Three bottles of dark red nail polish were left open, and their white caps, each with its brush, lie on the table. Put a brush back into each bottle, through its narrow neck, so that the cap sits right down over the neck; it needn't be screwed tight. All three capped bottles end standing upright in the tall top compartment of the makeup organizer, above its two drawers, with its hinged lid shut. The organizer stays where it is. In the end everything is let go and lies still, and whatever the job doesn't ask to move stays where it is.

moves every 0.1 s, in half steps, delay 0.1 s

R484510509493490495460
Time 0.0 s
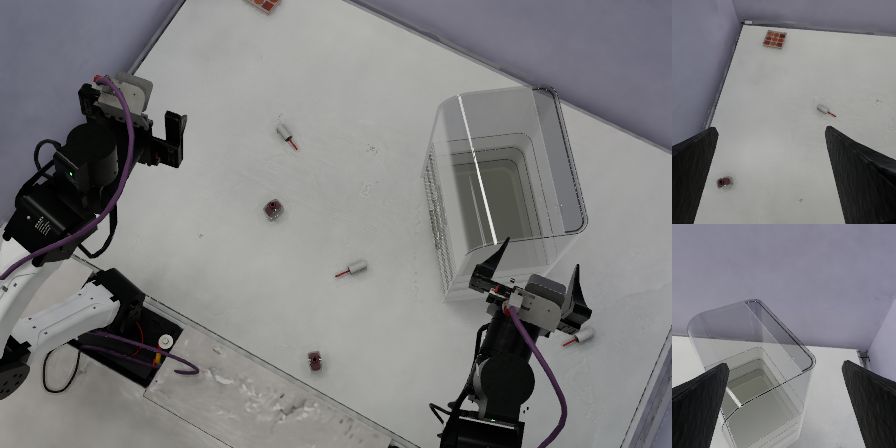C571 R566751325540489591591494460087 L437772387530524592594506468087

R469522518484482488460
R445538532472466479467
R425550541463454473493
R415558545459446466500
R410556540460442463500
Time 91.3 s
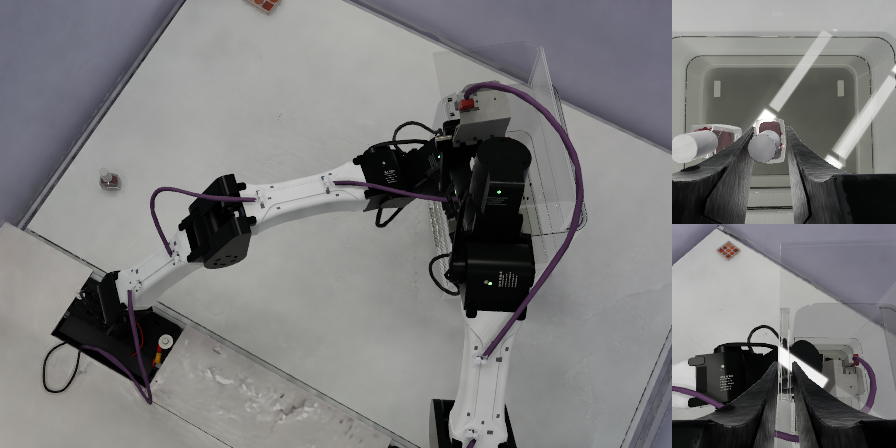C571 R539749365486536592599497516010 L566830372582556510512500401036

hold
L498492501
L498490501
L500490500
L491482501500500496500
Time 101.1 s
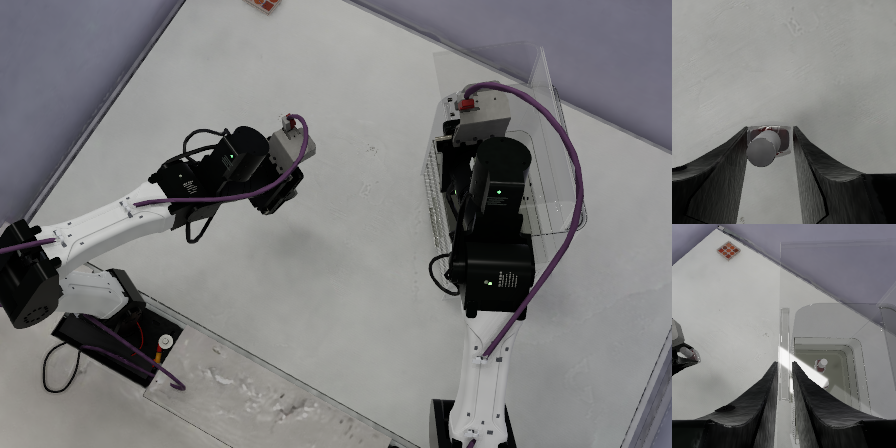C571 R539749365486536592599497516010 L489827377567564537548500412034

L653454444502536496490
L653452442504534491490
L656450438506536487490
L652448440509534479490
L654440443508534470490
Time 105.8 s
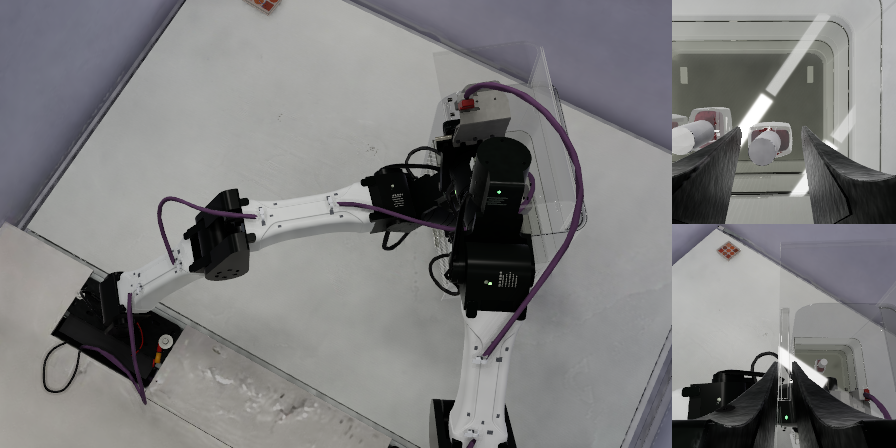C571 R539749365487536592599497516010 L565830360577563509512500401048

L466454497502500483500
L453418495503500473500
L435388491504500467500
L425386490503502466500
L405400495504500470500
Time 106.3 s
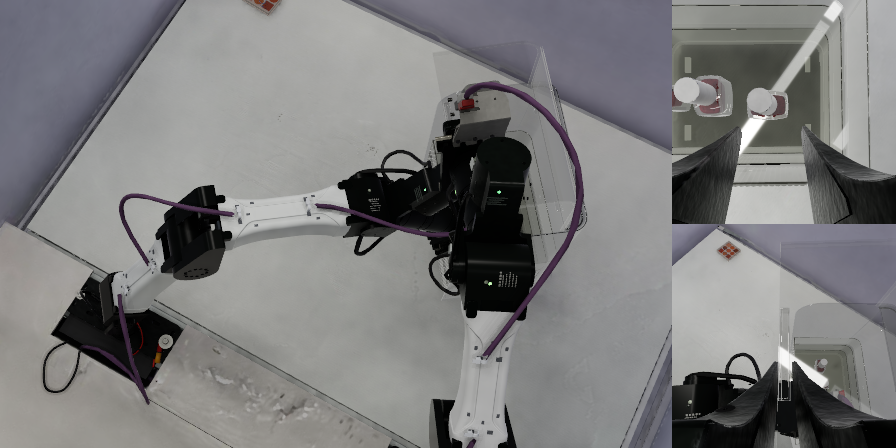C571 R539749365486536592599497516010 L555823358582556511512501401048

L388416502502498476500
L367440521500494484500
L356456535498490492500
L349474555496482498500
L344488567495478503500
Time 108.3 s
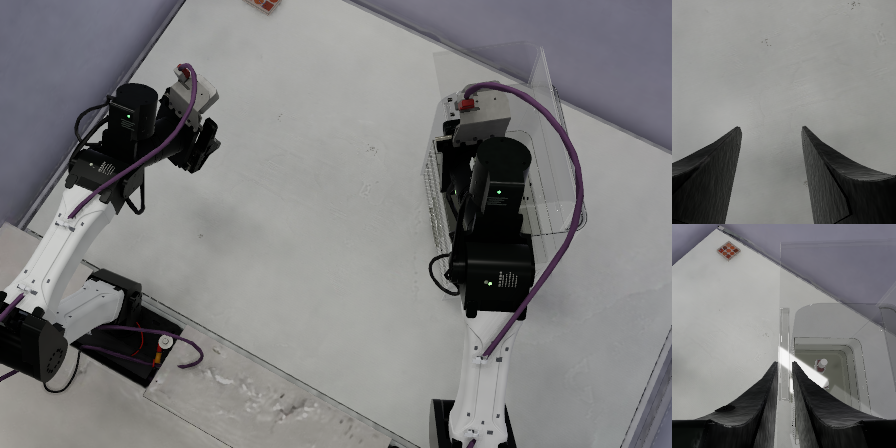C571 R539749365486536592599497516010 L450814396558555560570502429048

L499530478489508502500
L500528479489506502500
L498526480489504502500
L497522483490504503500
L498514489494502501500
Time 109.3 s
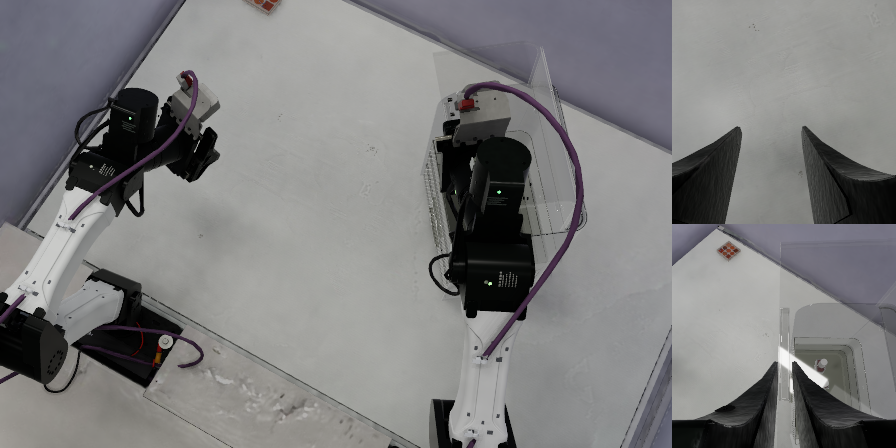C571 R539749365487536592599497516010 L450817393559559555568499427048

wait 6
R486518499500500488500
R472534495503500477500
R459556493506500462500
R455568494507502452500
R469550495506502462500
R474550494508502461500
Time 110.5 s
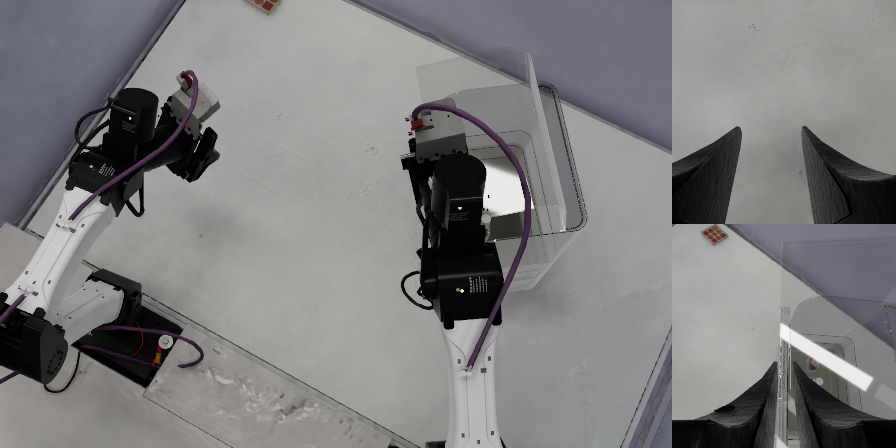C571 R532761364494537593596476516010 L450817393559559555568499427048

R474550494509500460500
R479542496511500466500
R481546495511500463500
R481550495512500461500
R485540495511500466500
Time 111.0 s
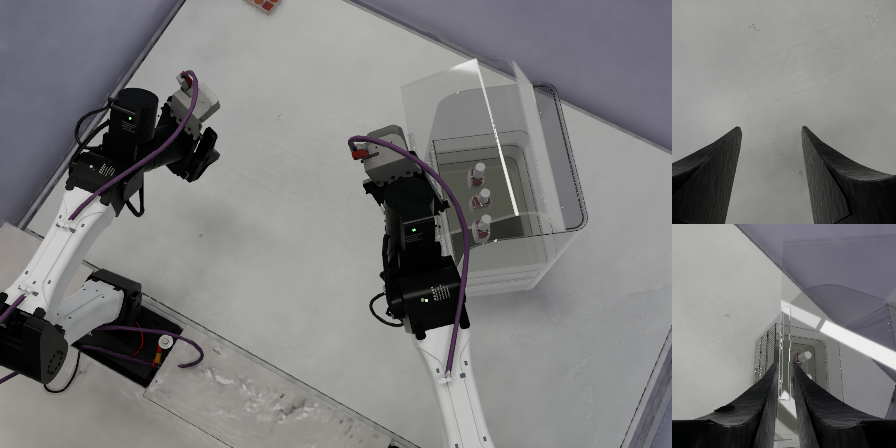C571 R528774363502535594587453516010 L450817393559559555568499427048

R488542495511500463500
R488546495513498462500
R490534494514498469500
R493538495515496466500
R494540497516496463500
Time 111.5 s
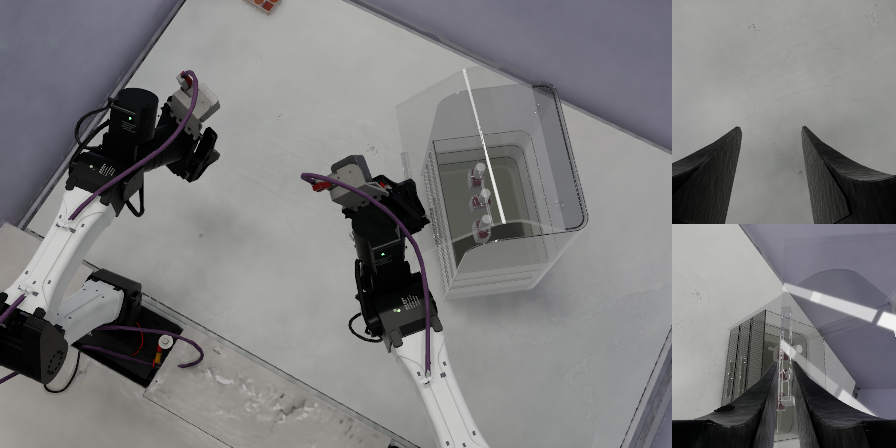C571 R527788363511532594572433515010 L450817393559559555568499427048

R493526495515494470500
R496530498515494466500
R498534497516494463500
R498524497515494470500
R502528499515494466500
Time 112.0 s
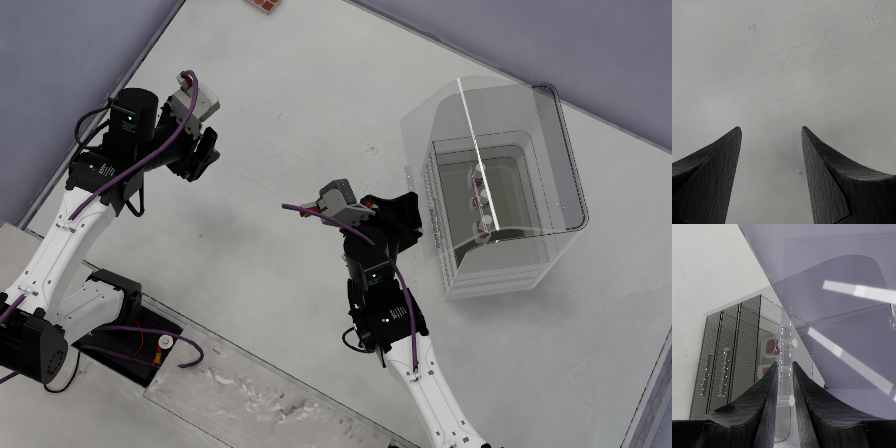C571 R529802363518525595552415513010 L450817393559558555568500427048

R507534500516494463500
R504526502514494469500
R508534507514492464500
R510538510515490461500
R508532509513490467500
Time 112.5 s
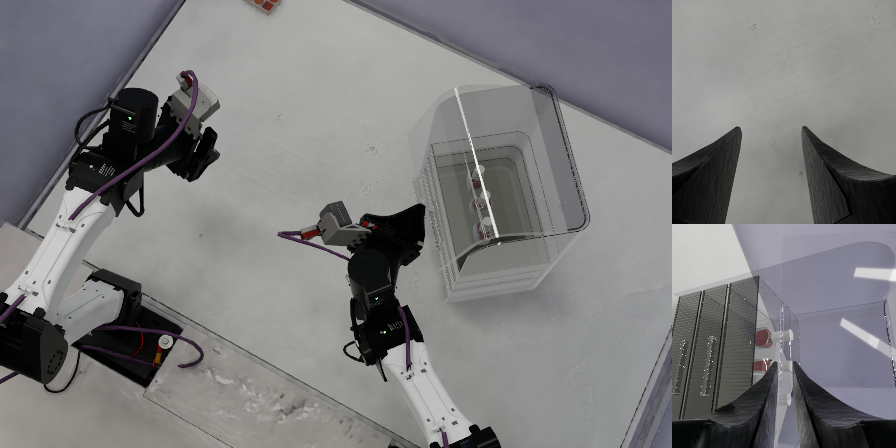C571 R534811362522517596532406509010 L450817393559558555568500427048

R508530509513490470500
R505522509512488472500
R507522508510488473500
R505518509509488476500
R501512509510486481500
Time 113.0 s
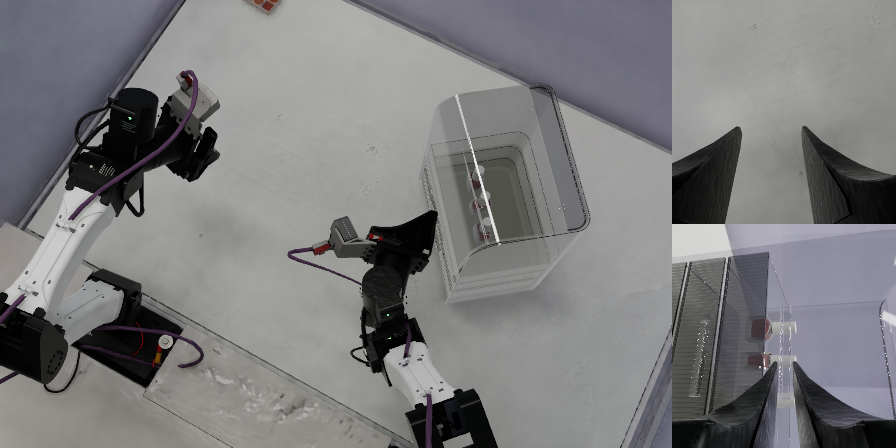C571 R539820363525510596513401506010 L450817393559558555568500427048

R497508506509486483500
R494504506508486486500
R491502508507486489500
R491500508507486489500
R491500508506486490500
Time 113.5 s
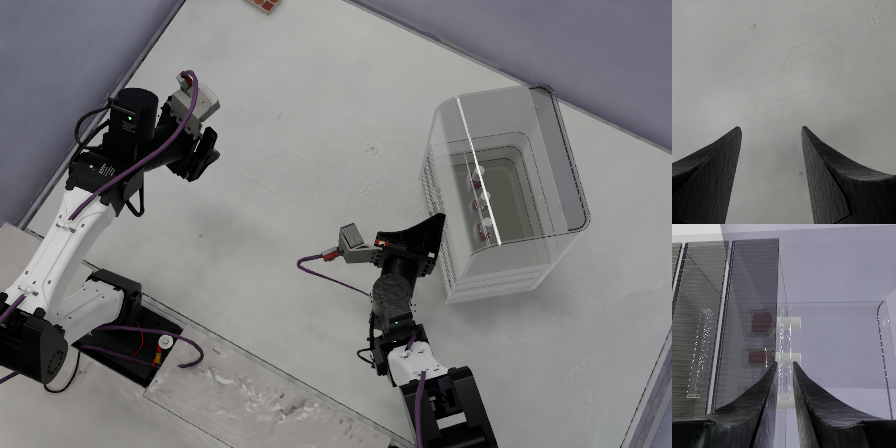C571 R542823363525505597504400505010 L450817393559558555568500427048

R492502507506488490500
R491502508503488494500
R491502508502490496500
R491502508500490500500
R491502508500490500500
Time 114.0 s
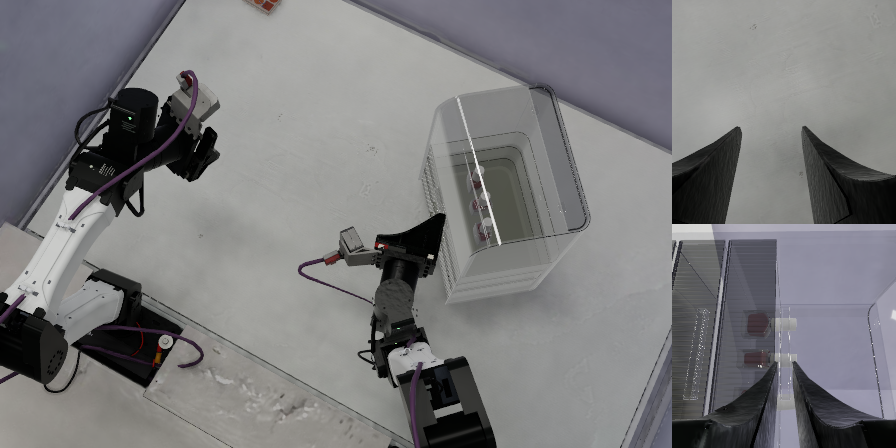C571 R542823363524502597500400502010 L450817393559558555568500427048

R491502508500490500500
R491502508500490500500
R492502507500492500500
R491502505500492500500
R490502503500494500500
R490502503
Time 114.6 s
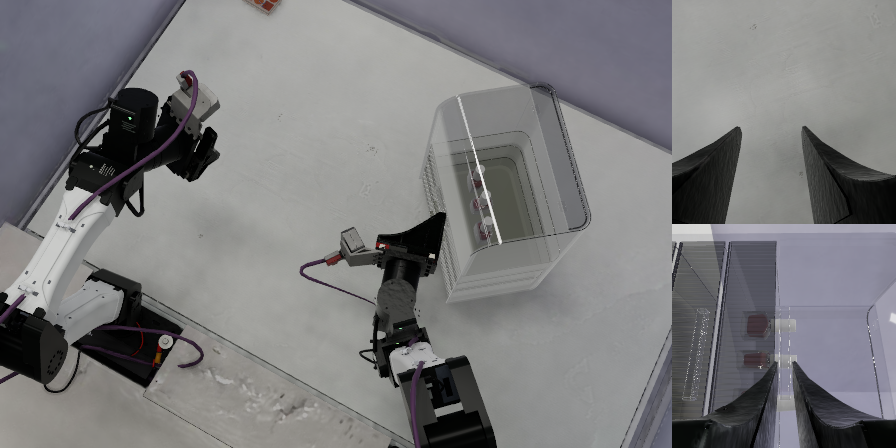C571 R543823364522502597499400502010 L450817393559558555568500427048

R490502503
R492502502
R492502502
R492502502
R492502502
R492502502
R492502502498496501524
R492502502498496501524
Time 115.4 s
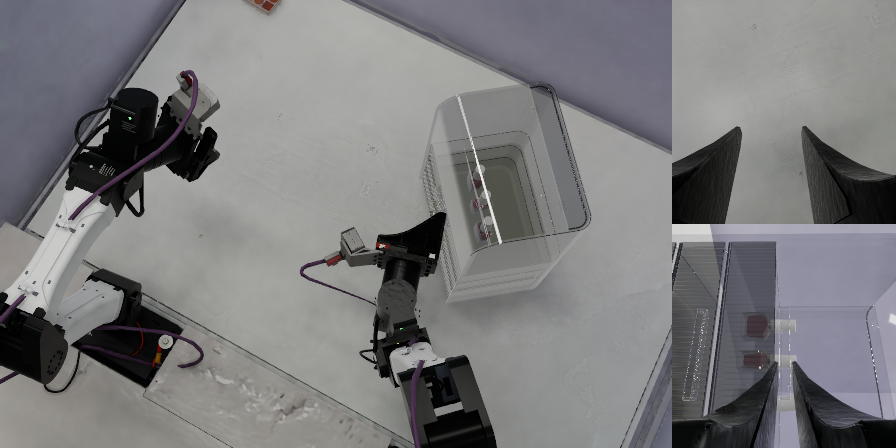C571 R542823364521502598499400502014 L450817393559558555568500427048

R496502500499498503520
R505494497
R509492495504506502500
R509492495504508502500
R509492495504506502500
R479488487504506502500
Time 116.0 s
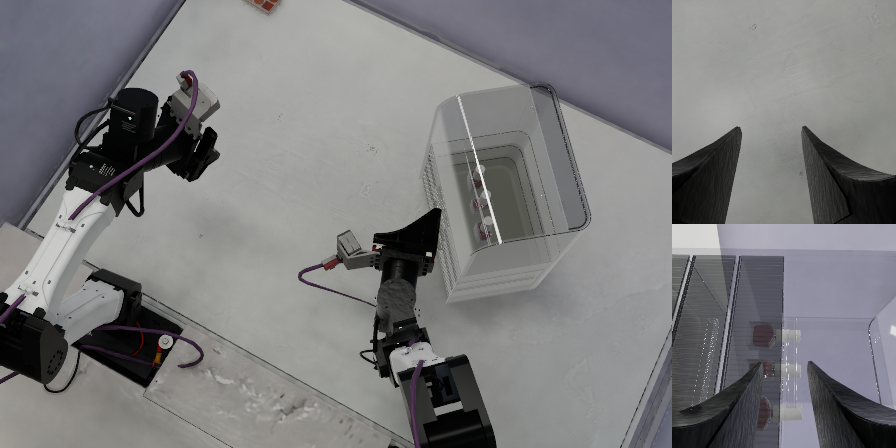C571 R541824364519504598498400504033 L450817393559558555568500427048

R456482479504504502500
R442480476
R446474474
R467470475504506502500
R478466478504508502500
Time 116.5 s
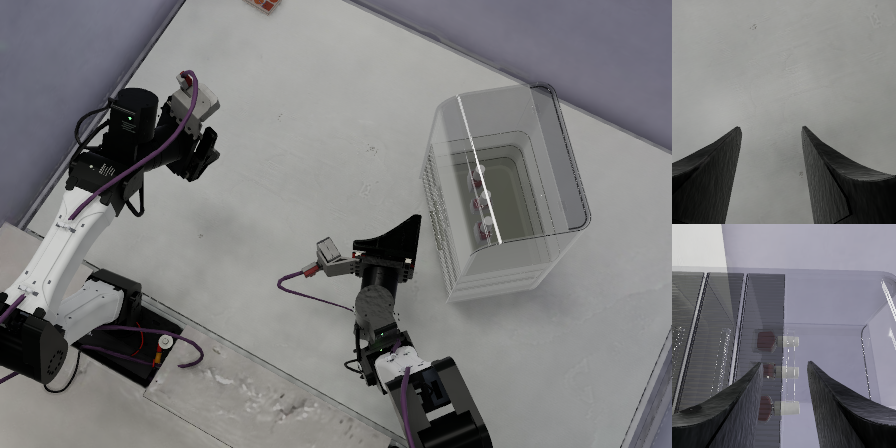C571 R531823361518504598497400504033 L450817393559558555568500427048

R482468480504506502500
R484472484504506502500
R486474487504504502500
R485474490505504504500
R485472490505504504500
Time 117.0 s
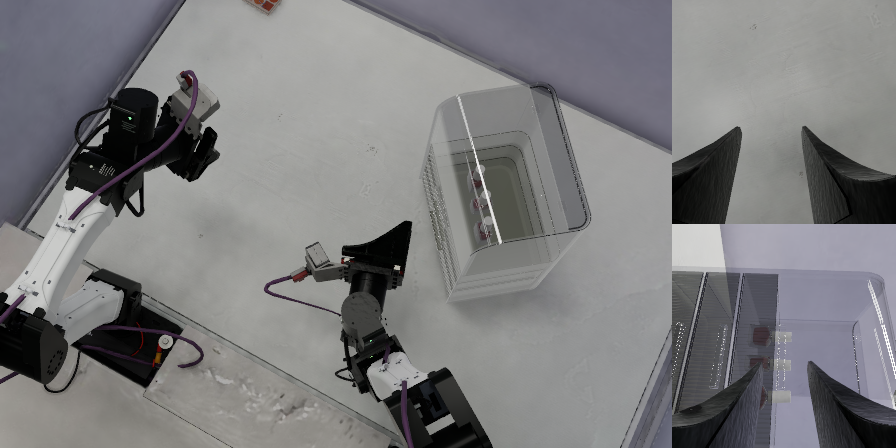C571 R527822358519505598497400505033 L450817393559558555568500427048

R483470491506502503500
R487470494506502503500
R491472496506502503500
R495474499506502503500
R496474500506502503500
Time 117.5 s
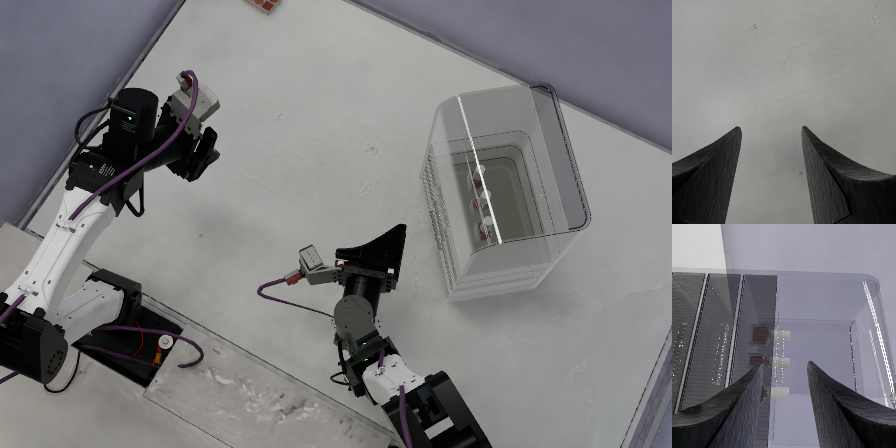C571 R526821357520504598497400505033 L450817393559558555568500427048

R496474500506502503500
R496474500506500503500
R496476500505500504500
R497486499
R500496500
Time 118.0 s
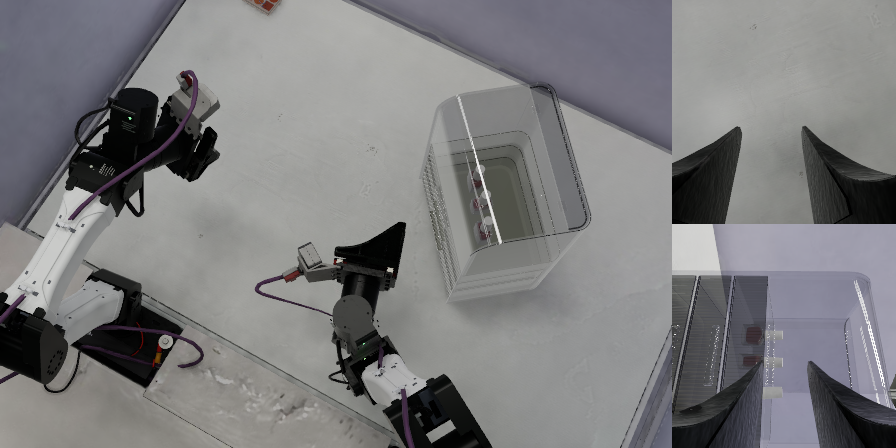C571 R526818357520502598499400502033 L450817393559558555568500427048

R500504500
R500508500
R500506500
R500504500
hold
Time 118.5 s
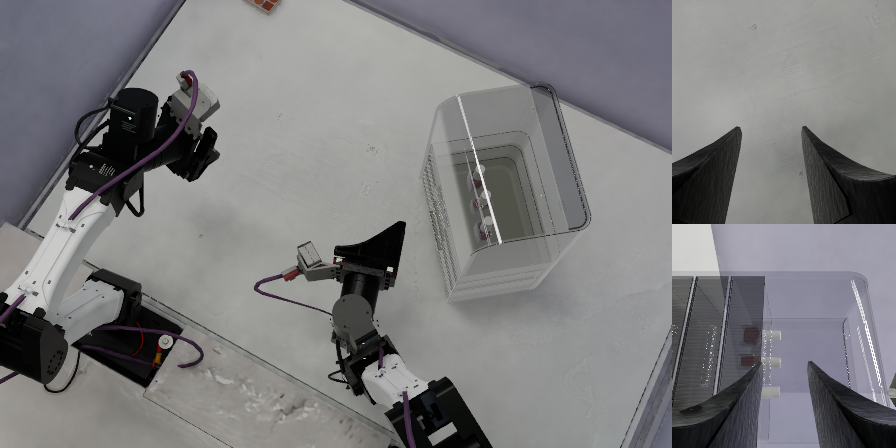C571 R525818357520502598499400502033 L450817393559558555568500427048

hold
hold
hold
hold
hold
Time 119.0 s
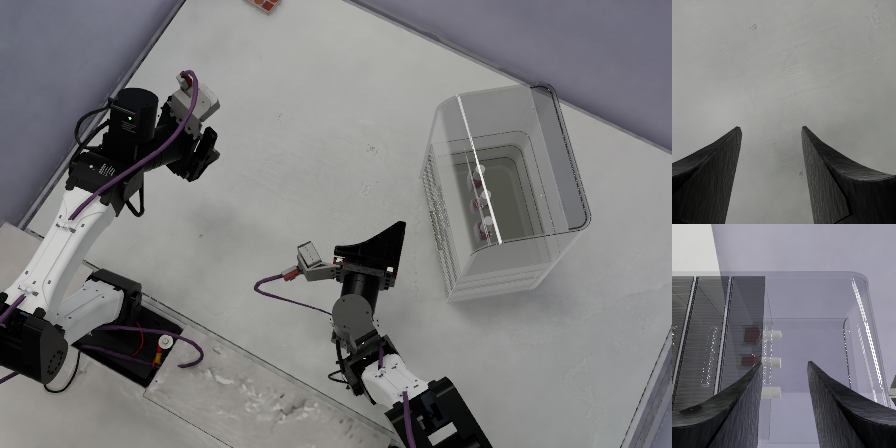C571 R525818357520502598499400502033 L450817393559558555568500427048

hold
hold
hold
hold
hold
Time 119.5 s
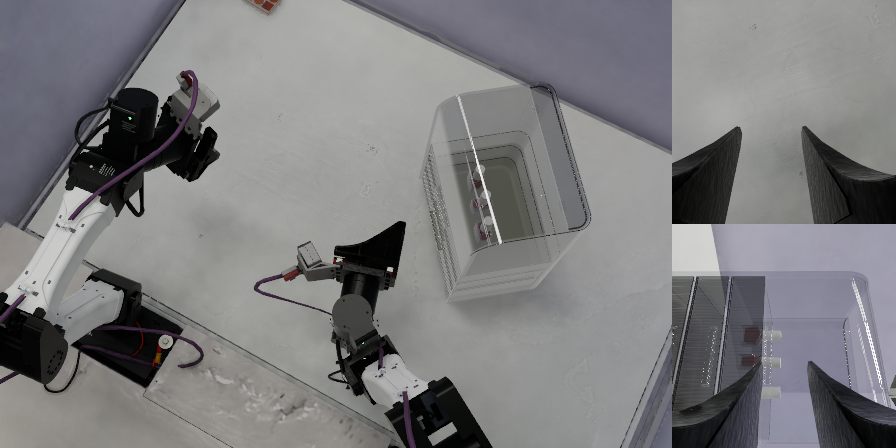C571 R525818357520502598499400502033 L450817393559558555568500427048

hold
hold
hold
hold
hold
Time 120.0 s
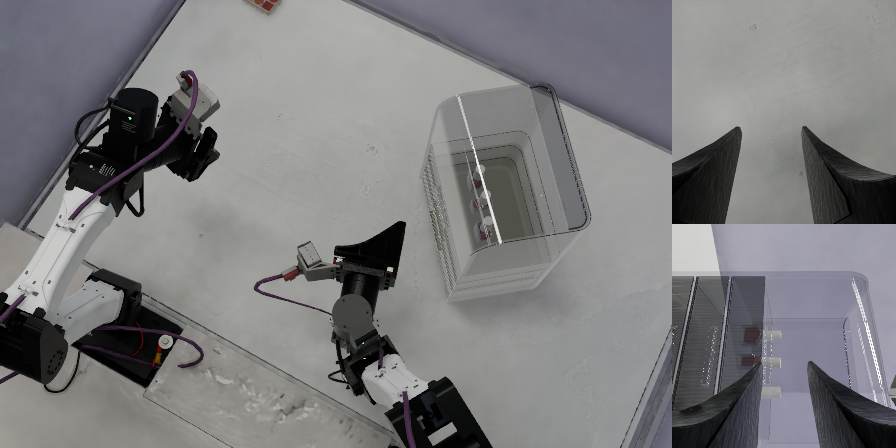C571 R525818357520502598499400502033 L450817393559558555568500427048

done
